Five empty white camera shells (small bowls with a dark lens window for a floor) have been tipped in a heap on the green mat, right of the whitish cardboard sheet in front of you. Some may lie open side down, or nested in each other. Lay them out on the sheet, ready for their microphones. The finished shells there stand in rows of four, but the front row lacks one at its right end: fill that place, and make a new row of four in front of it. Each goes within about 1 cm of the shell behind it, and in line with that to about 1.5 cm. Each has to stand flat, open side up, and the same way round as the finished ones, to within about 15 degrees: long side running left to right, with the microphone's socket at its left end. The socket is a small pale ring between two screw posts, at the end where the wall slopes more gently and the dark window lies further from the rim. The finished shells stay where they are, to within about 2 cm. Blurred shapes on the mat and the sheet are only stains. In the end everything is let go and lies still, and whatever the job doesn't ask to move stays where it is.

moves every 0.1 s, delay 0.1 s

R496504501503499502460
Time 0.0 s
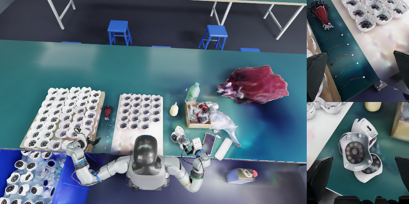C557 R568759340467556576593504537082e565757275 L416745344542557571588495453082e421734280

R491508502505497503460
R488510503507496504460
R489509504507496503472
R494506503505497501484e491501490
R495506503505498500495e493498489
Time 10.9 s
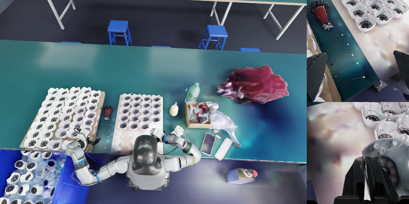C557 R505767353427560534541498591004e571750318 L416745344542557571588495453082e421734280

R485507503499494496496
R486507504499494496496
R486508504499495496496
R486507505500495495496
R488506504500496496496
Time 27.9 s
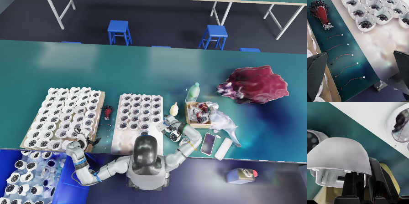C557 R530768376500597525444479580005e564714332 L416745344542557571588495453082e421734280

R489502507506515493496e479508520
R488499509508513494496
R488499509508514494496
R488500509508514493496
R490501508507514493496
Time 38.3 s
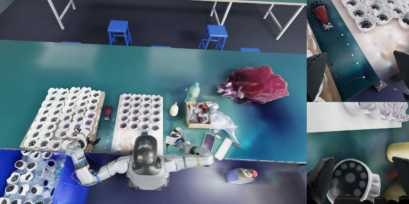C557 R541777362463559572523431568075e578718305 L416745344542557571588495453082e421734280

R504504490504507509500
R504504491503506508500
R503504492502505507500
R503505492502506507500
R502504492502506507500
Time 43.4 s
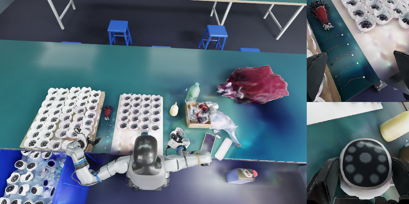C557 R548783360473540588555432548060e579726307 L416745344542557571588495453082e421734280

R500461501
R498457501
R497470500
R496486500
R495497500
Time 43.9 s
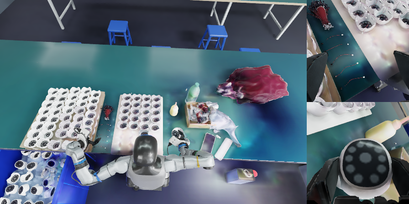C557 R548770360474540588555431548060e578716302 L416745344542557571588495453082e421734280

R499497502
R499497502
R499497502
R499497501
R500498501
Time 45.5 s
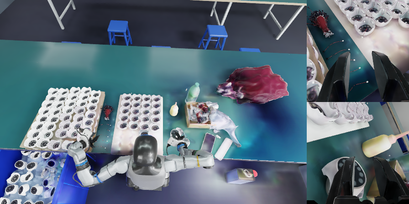C557 R543767361466530589543421543009e578717303 L420744345543552574584507446022e421737279

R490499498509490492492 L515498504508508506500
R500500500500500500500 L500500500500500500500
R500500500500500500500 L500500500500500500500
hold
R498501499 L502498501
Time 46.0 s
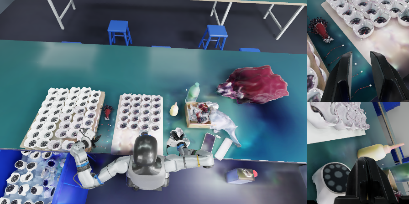C557 R542766362463527589537417541000e578718303 L422745345544551574581512443022e422737277

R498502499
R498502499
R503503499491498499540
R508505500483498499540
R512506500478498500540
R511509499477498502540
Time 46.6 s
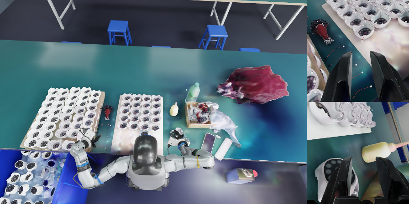C557 R544767362461540583535423554044e577715301 L422744345544551574581513443022e422737277

R512509498478498503531
R511509498480498504516
R509508498484499504500
R507507499488499504500
R506507499490499503500
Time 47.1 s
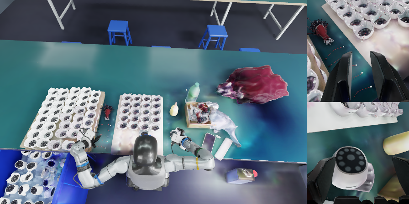C557 R548771361456559567536443574074e577712300 L422744345544551574581513443022e422737277

R505507499491498503500
R505506500492498503500
R505506500493499503500
R503503501495499503500
R502503501497499502500
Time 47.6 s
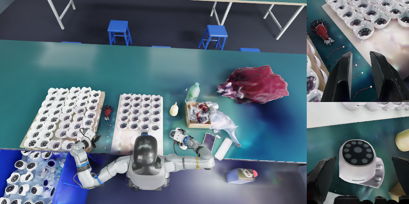C557 R549774360452565559535453581074e577713301 L422744345544551574581513443022e422737277

R502503501497499502500
R502504501497499502500
R503504500497499502500
R503504500497499502500
R503505499497500502500
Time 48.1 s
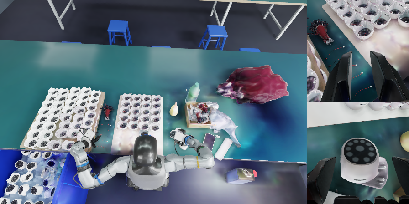C557 R550775361449566555534457583074e577715302 L422744345544551574581513443022e422737277

R503505499497500502500
R503505499496500502500
R503505500496499502500
R502505500497499502500
R503504500497500502500
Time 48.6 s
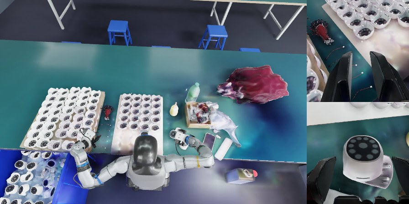C557 R550777360446567551533461586074e578716304 L422744345544551574581513443022e422737277

R503504499497500502500
R503505499497500502500
R502504499498500502500
R502502500
R502501500
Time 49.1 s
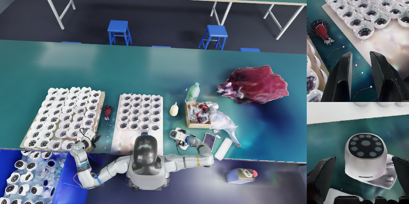C557 R551779360444567548533464587074e578717305 L422744345544551574581513443022e422737277

hold
hold
R500504503498500500500
R498508505498500499500
R495510508
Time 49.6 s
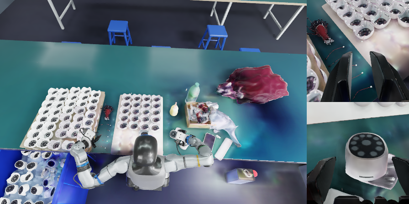C557 R550781360443568547533467588074e578719306 L422744345544551574581513443022e422737277

R494510510
R493510511
R494509510
R495506509
R496505508
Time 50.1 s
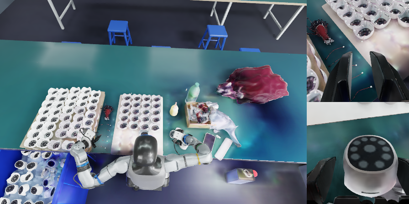C557 R547786363443568546534468588074e578722309 L422744345544551574581513443022e422737277

R497503507
R498502506
R500499505502500499460
R500498504502499499460
R500498503502499499460
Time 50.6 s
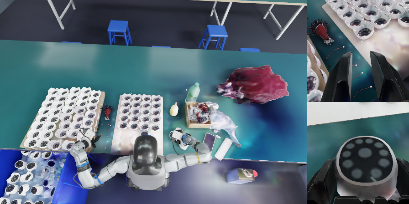C557 R546787364444568547534468588061e578724311 L422744345544551574581513443022e422737277

R500498503502499499460
R499498503501499499460
R500494502
R501490501
R501480499
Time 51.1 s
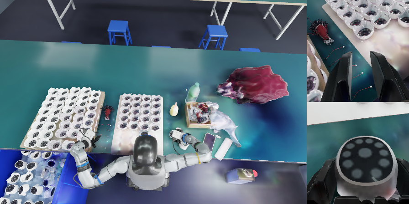C557 R547786365445569547533466588061e578722310 L422744345544551574581513443022e422737277

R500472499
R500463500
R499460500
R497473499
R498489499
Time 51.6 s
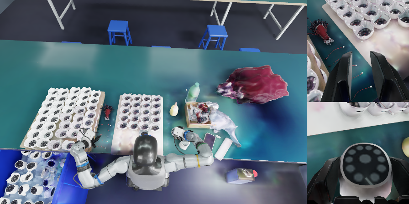C557 R547772365445569548532465588051e577716305 L422744345544551574581513443022e422737277

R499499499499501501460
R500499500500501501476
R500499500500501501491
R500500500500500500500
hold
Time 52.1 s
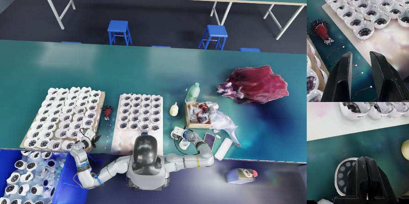C557 R546771365444569547532466588000e577715304 L422744345544551574581513443022e422737277

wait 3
R506500497500500497540
R511500495501500493540
R515501492501499491540
R515502491501499490540
R513502493501499491531
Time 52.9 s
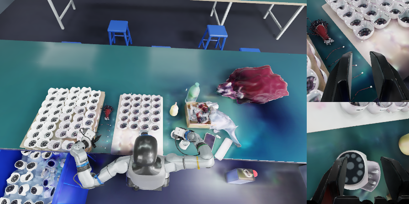C557 R550770363450572548530462587058e577713302 L422744345544551574581513443022e422737277

R509506494500499494516
R506511496499500497500
R505513496
R504512497
R504511497500499499500
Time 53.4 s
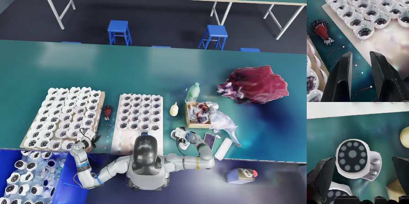C557 R553773362454574549528460587074e577713301 L422744345544551574581513443022e422737277

R504510498
R503510498
R502509498
R502508497
R502508497500500499500
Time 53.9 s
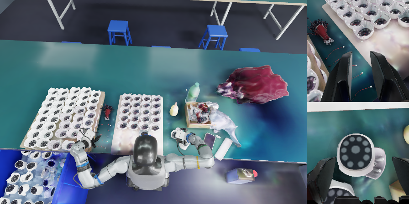C557 R554776361454574549527460587074e577714303 L422744345544551574581513443022e422737277

R502507497
R502507498
R502507498
R502507498499499499500
R502507497
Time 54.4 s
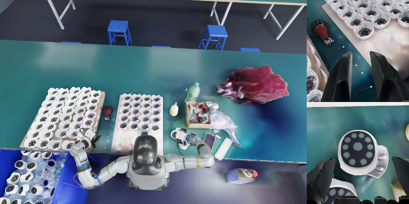C557 R555778361454574549527459587074e577715303 L422744345544551574581513443022e422737277

R502506497
R502507497
R501507498
R501507497
R502506497
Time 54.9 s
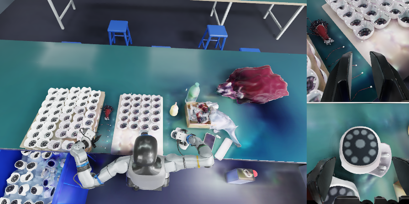C557 R555780361454574549527459587074e578716304 L422744345544551574581513443022e422737277

R502506497499500499500
R501505498
R500504498
R500504497
R500504497
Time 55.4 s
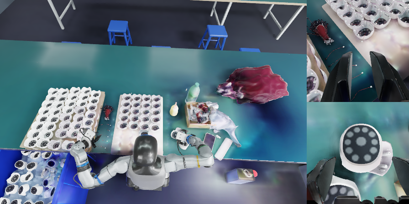C557 R556780361455574549527459587074e578716304 L422744345544551574581513443022e422737277

R500503497
R500502498
hold
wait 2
R499503501
R497505503500500499500
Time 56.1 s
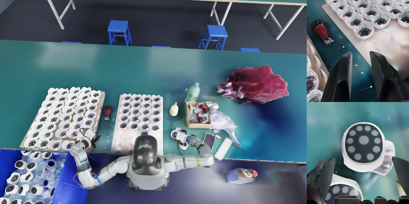C557 R556781360455575548527460587074e578716304 L422744345544551574581513443022e422737277

R497506504
R499505503
R498503504
R498503504
R499503504
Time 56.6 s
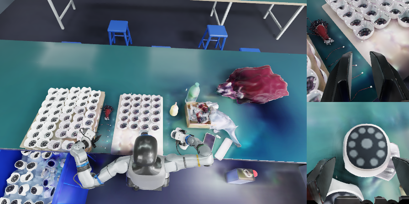C557 R554784361455576548526460588074e578718306 L422744345544551574581513443022e422737277

R499503504
R499502504
R499502503
R500502503
R499502504
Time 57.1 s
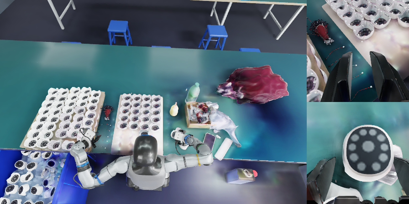C557 R553785362455576548526460588074e578719307 L422744345544551574581513443022e422737277

R499502504
R499502504
R499502504
R499502504
R500501503
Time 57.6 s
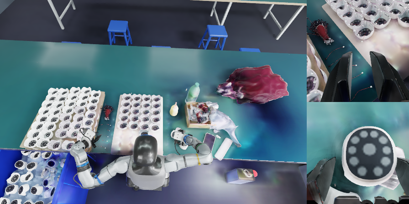C557 R553787363455576548526460588074e578720308 L422744345544551574581513443022e422737277

R500501503
R500501503
R499501503500500499494
R501500503500500499494
R500499502500500500488
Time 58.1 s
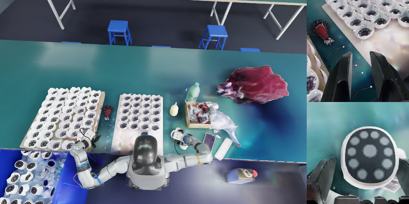C557 R553788363456576548526460588069e578721309 L422744345544551574581513443022e422737277

R499498501500500500488
R499498501501500500488
R499498501501500500488
R501498502501500500494
R501498502501500500494
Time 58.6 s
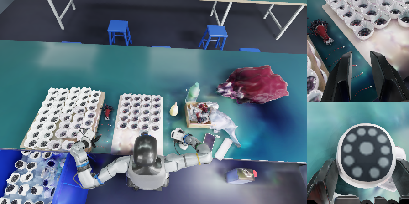C557 R553788364457576548526460588061e578721309 L422744345544551574581513443022e422737277

R500499501500500500494
R499499500500500500504
hold
hold
hold
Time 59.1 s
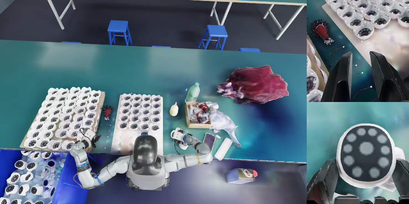C557 R553788364457576548526460588061e578720309 L422744345544551574581513443022e422737277

hold
R500496501
R500492501
R500482500
R499474500
R498465500
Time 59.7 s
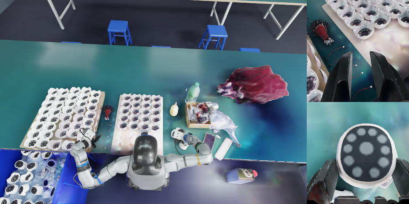C557 R554782364458577549525458587061e578718307 L422744345544551574581513443022e422737277

R498461499
R498474499
R496489499
R497499499
hold
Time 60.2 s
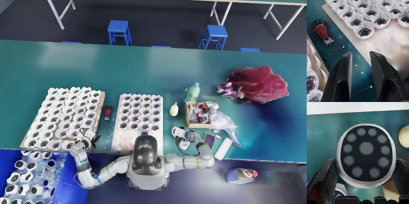C557 R553772364457577548525459588061e577713302 L422744345544551574581513443022e422737277

hold
hold
hold
hold
hold
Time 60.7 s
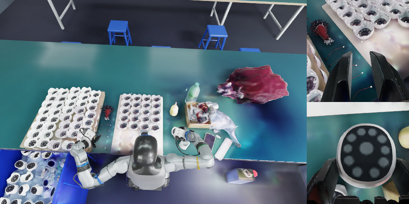C557 R552772364456576548526460588061e577713302 L422744345544551574581513443022e422737277

R495499501506496499500 L505501502502504502500
R489497502512492498500 L510502503505508504500
R488497501512492498500 L510503503504508503500
R487498499513491498500 L510504503504509504500
R486497500515490497500 L511505504505510505500
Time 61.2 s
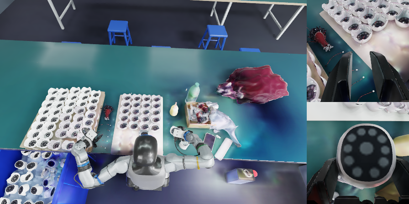C557 R549770365454570555520448583061e577713302 L425744346549548573576518437022e422739277

R488498499512491498500 L510504504504509504500
R486497499512491498500 L511504504504509504500e500497500
R484498499514490498500 L512505504505510504500e499496500
R486499498512491498500 L510503504505509504500
R484499497512490498500 L511501504506510503500
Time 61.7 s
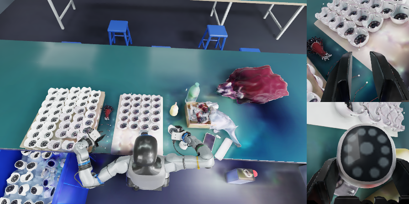C557 R544768366449559563507431572061e577714302 L430747348555547569565528429022e422739278

R484497499514490497500 L512502505506510504500
R485499498511491498500 L510503504504509503500
R486499498512491498500 L511504504504509504500
R485499498514490498500 L512504504505510505500
R486499498512491498500 L510503504504509504500
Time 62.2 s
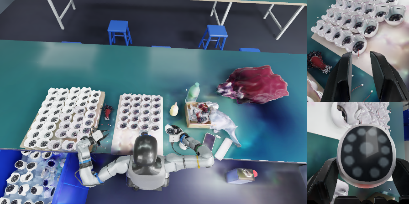C557 R538766366443548567497418557061e577715304 L434747350562544565553537424022e421740280

R486499498512491497500 L510504504504509504500e498495505
R485498498514490497500 L512504504505510505500e497495505
R486499497511491498500 L510502504505509504500
R486498497512491498500 L511501504506510503500
R484497498514490498500 L512503505506510504500
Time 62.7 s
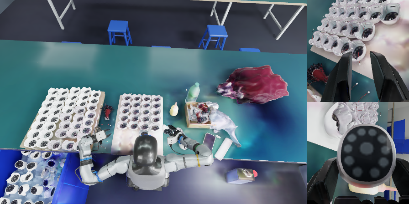C557 R533764367437537568488409540061e578718307 L439748351568543559540546421022e421740282

R485499497512491498500 L510504503504508504500
R486498498513491497500 L510504503504509504500
R485497498515490497500 L512503504505510504500
R485498497512491498500 L510503504505509504500
R487498498513491498500 L510504504505509504500
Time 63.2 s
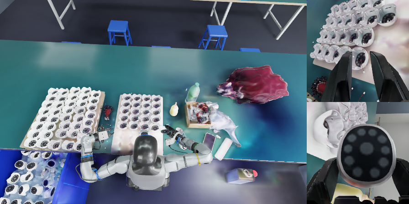C557 R527762366429526565481403518061e578720310 L443750353573543553526554420022e420740286

R485497498514490497500 L511504505506510505500e497493510
R486498498512491498500 L510503504504508504500e497492508
R486497498513491497500e501512504 L510504503504509504500
R485496499516489498500e500514505 L512502504506510503500
R485493499515490498500 L510502504505509503500
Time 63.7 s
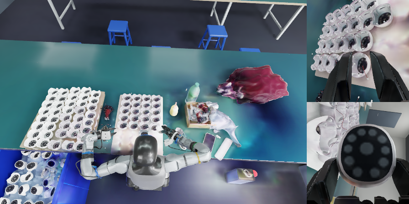C557 R522762366422518560477403499061e578724313 L447751355577544546512561422022e419739290

R484491500516490498500 L510504504505509503500
R484494499516490498500 L511504504505510504500
R485495498513490498500 L509503504505508504500
R486495499514490498500 L510505503505508504500
R484495499516489498500 L511505504506509504500
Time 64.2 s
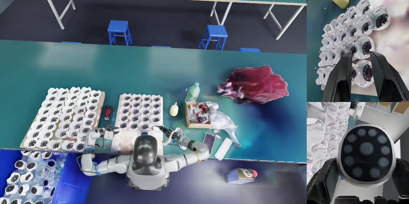C557 R517760366415509553476406477061e577729316 L451753356580545539499567426022e418738295

R485496498514491498500 L509503504505508503500
R486496499515491497500 L509505503504509504500
R484495498517489498500 L510505504505510504500
R485495498514490498500 L509504503504508504500
R486496498515490498500 L509506502504508504500
